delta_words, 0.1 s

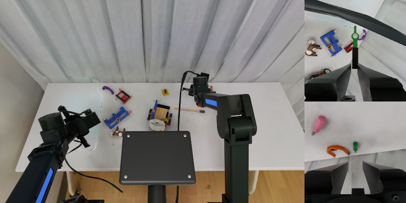R 256 789 554, 20 71 68, -96 -1 30, 29. L -272 639 309, 10 65 75, -43 -66 62, 11. Camera 852, 0 85 52, 100 0 0

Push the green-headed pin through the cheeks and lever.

R right 1 down 5 away 2 tipaway 0 open 1 L right 0 close 11
